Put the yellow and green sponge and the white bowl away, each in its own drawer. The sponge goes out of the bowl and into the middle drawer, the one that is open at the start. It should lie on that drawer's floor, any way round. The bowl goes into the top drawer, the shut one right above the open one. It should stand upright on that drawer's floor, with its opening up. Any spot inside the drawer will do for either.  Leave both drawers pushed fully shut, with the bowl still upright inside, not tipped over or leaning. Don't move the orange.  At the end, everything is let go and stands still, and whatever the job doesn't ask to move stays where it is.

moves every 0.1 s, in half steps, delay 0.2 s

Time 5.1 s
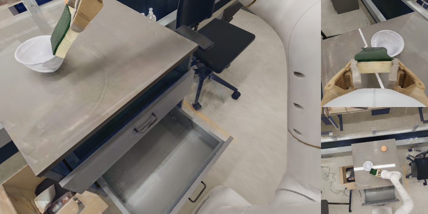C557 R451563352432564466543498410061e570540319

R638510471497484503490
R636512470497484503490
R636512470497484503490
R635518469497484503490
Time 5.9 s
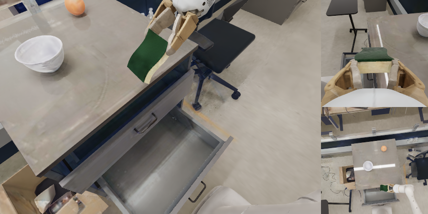C557 R504571336440559446566498425061e607534303

R579596451499488502490
R549610450497492500490
R527622452497496500490
R503628453
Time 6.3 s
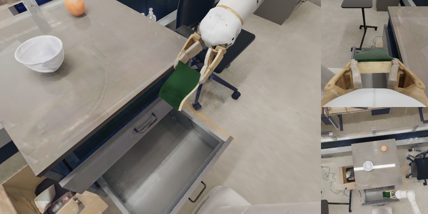C557 R519589326444558441572499431061e617535297

R492630457
R482630456
R479630457
R474628456
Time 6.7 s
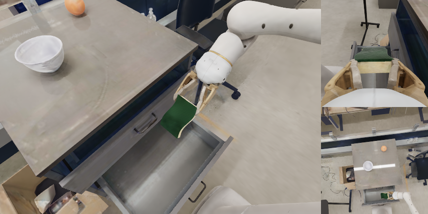C557 R517619317444558440572499431061e619540301

R473628454
R474628453
R474630453
R473630451
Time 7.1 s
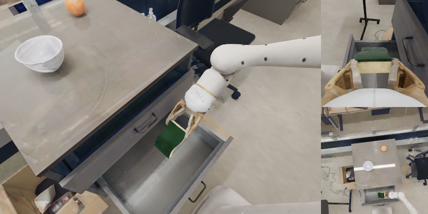C557 R511645309444558441572499431061e616549313

R473630451
R474630450
R474630450
R474630450
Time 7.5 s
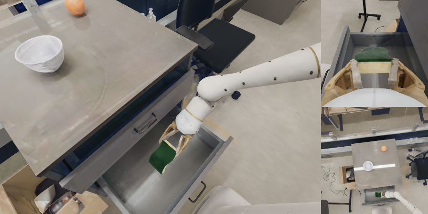C557 R505670301444558441572500431061e608563328

R475630448
R478624451
R480620455
R495594475
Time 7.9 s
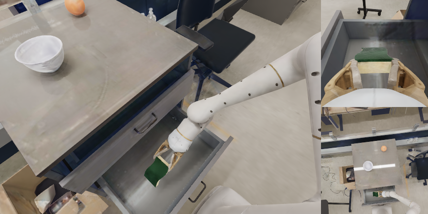C557 R500693294444558441572499431061e599578339

R508570494
R512556510
R515552513
R517550514
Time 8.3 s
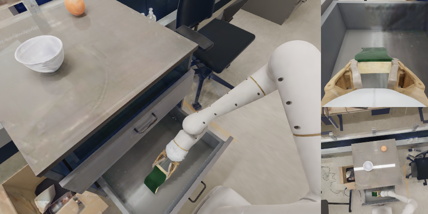C557 R500708293445557439573498432060e593592346

R515548513
R509528508500500500532
R505512504500500500533
R502502501500500500522
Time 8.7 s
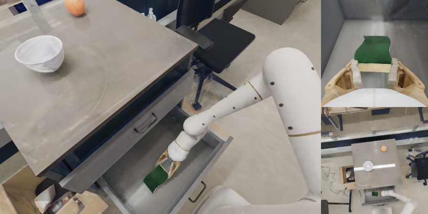C557 R502716295445557439573498432078e594598347

hold
hold
hold
hold
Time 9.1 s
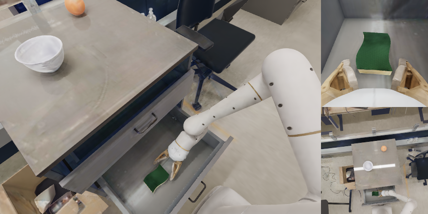C557 R502716295445557439573498432091e595596347

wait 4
R513476506503500500493
R525454513508500499493
R541416529516500500483
R549392538520500501486
R562382544524502502479
R571382543524502502485
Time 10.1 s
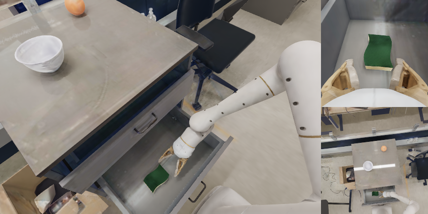C557 R511703299446562444574503432072e604583339

R597408533525502508476
R615432525528502513483
R634468510524504515478
R637488504523506519485
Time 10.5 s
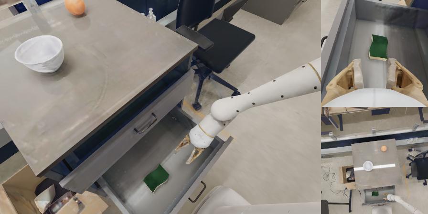C557 R533684305441569457573522435039e629564315

R642500498520506519479
R640502497519506518485
R633514499519508518484
R627524501518508520491
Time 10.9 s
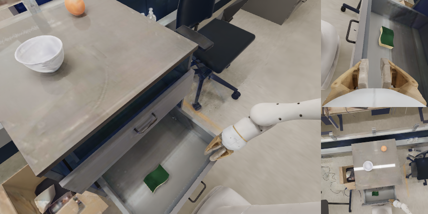C557 R561684305432566468569542441012e655567291

R585560500510506513491
R544594503505506507500
R498582509
R475560518
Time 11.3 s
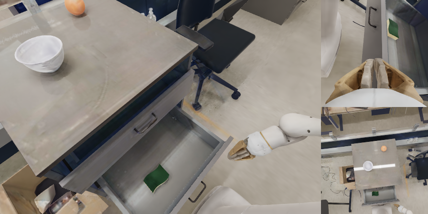C557 R576695305427563475564552443000e667575280

R462530531
R459510531
R446502546
R431498565
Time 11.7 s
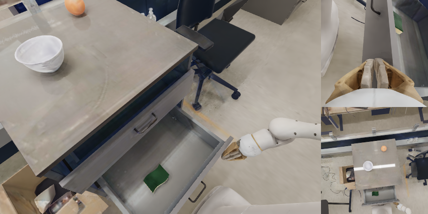C557 R571703309426562474563551442000e666585290

R418496577505500504500
R414496579505500504500
R411496580
R411494580506500502500
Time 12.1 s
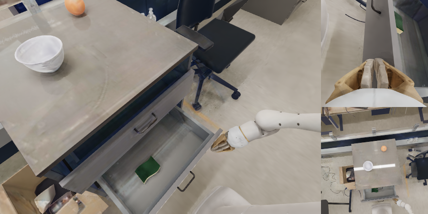C557 R556703324426562475563552442000e657588305

R411494580
R412496575
R411498577503500503500
R411496577
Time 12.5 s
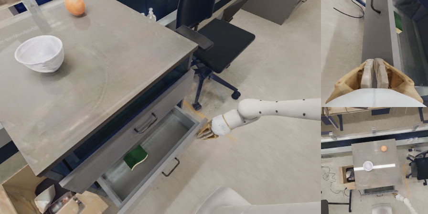C557 R542703337425562477562553442000e647590317

R413496574503500503500
R417496572
R434496555
R448498540503500503500
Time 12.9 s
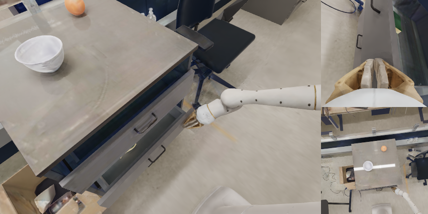C557 R526703352425562478562555443000e636593328

R466500526
R473500520
R483498512
R488496508
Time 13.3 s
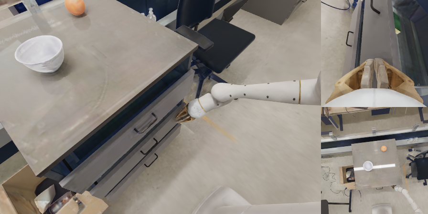C557 R519703358424561478561555444000e629595333

R490494510
R490494510
R490494510
R490492510
R490492510
R490492510
R500478487497500495514
R511462465490500490507
R518430440487500481507
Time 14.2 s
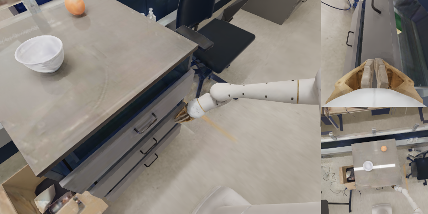C557 R519702357425562477562553442003e628591332

R522406430485500477500
R504382436493500476509
R490376443501504477506
R474370450509504479507
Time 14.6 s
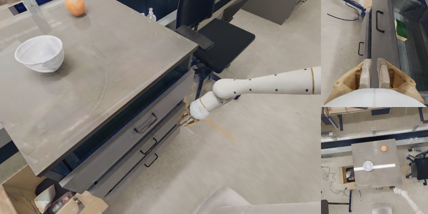C557 R523686343435570471568536436012e624571325

R464368455515504481500
R457364454517502483506
R457366454515502481500
R456368453515502481505
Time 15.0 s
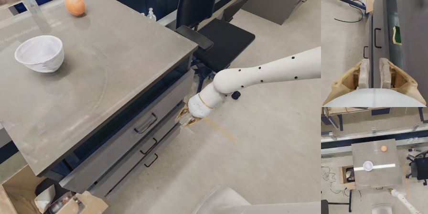C557 R517659332446582479569529434021e615542306

R457370454517502483500
R450386456521504481505
R442404460527506480500
R434440464529506480500
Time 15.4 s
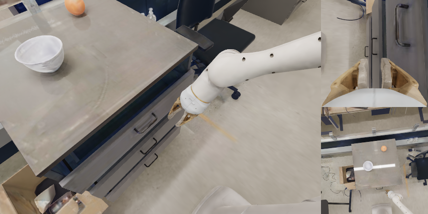C557 R510638324457589489569525432026e608528292

R432466470531506481500
R432494472531504484500
R434508476530504486500
R450530479519500490500
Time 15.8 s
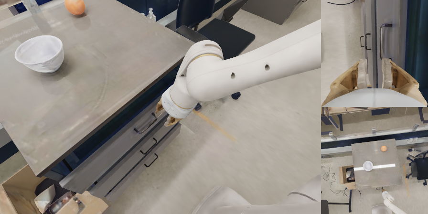C557 R499630321470595512567530432028e599523288

R463544485511496493500
R483550496504498495500
R488548495
R494542498
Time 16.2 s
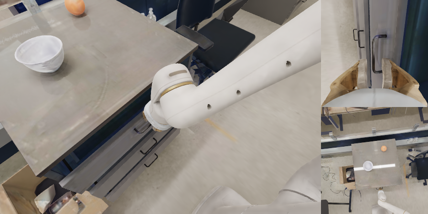C557 R491638319475594522568533435028e588524295

R496538499
R497522500500500500471
R498510499500500500471
R500502497500500500486
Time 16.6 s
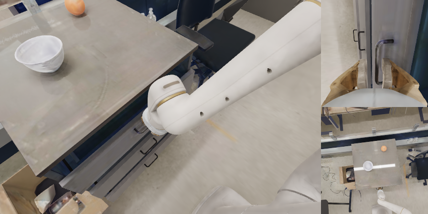C557 R490644320475594522568533435015e585525298

R501504496
R501504496
R501504496
R501504496
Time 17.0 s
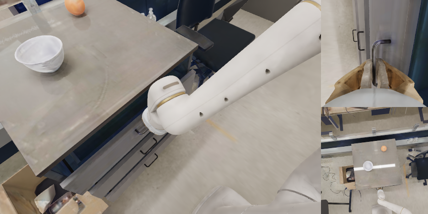C557 R491643320475594523568534435001e586525296

R501504496
R501504496
R501504496
R501504496
R501504496
R501504496
R501504496
R522504477497498497500
R544504456497498495500
R566504435495498493500
R573502431497498495500
R578502427497498495500
R577502429495498493500
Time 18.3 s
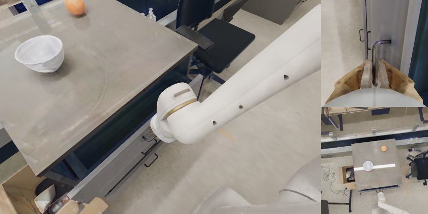C557 R501644310478595520569530434001e592523290

R577502429495498493500
R577502429497498495500
R577502429497498495514
R576500430497498495507
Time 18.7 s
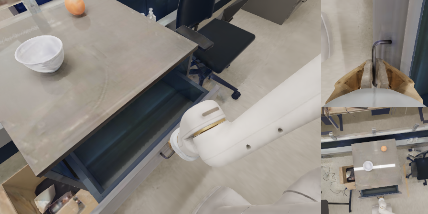C557 R516644296482597516570525433000e603520275

R563498446500500497511
R549494460501500498507
R525496479500500500506
R505496497
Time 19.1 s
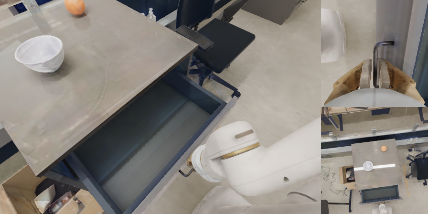C557 R530645283485598513572520433014e611519260

hold
hold
hold
R502472494
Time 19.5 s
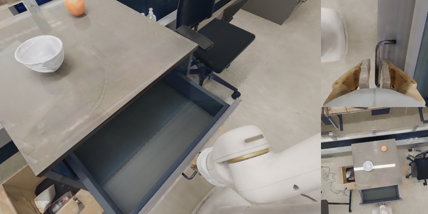C557 R530644283485598513571520433015e614519255

R502472494e522504474
R499486502e515504494
R505474497
R504474495e524506484
R497484500e516506503
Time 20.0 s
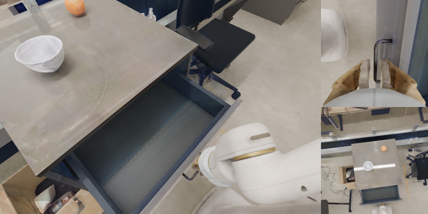C557 R532639282485598513572520433016e617520252

Re509504518
Re506504518
R489456507503490500500
R489456507503490500500e522508502
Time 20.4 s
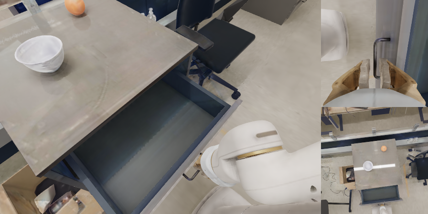C557 R531638282484598513571520433016e620521252

R489478501e515506513
R488454505504492501500
R459414528510476500508
R431394546513464503508
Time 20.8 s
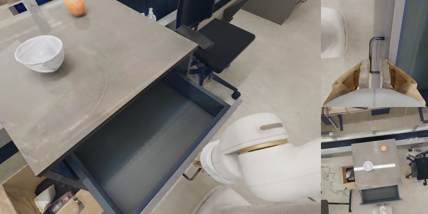C557 R530630283485598514576521438016e622522255

R425396550512462502511
R425398550512462502507
R420404553512462502509
R417408556512464502507
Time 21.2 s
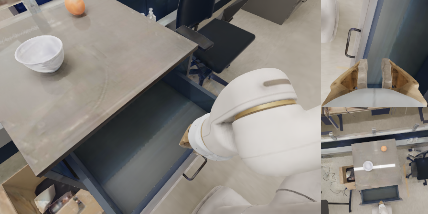C557 R514605296478595521591527468031e619521265

R412418560510466500508
R408426564510466500506
R401440569508468499507
R397450571508472499500
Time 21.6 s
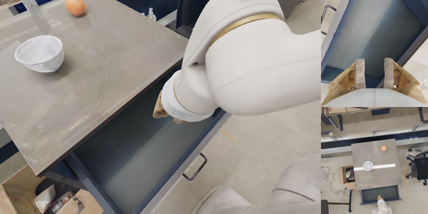C557 R496587309472593523595529495041e608521277

R392464574508474499500
R389472577506476499500
R389484577506480499500
R388490579506482499500
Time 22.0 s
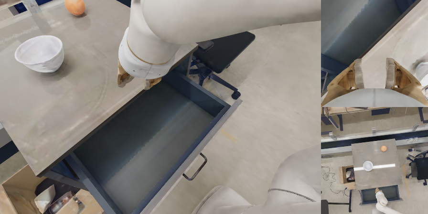C557 R478579323468592523595529513044e593521289

R387494578504480498505
R385494579504482498505
R387496580507482498500
R385496579507482498500
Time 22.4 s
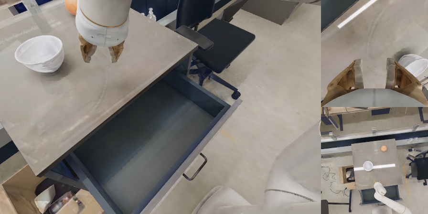C557 R456575340465591523592528528048e571525300

R392498574506484499500
R397500568504484498500
R425502550501488498500
R445506532501492498500
